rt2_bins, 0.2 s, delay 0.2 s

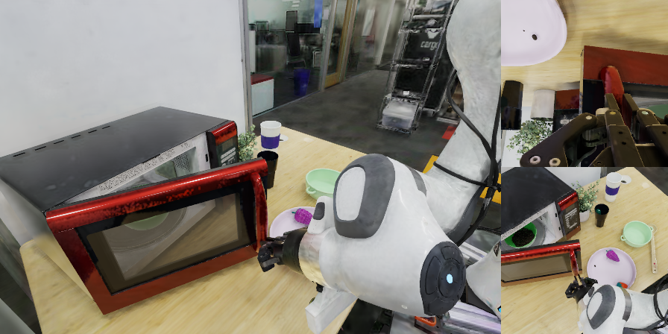R 453 266 128, 72 -28 -63, 34 94 -3, 12. Camera 273 581 554, 50 -69 -53, -81 -58 0

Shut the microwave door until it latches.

0 145 118 127 128 129 127 219
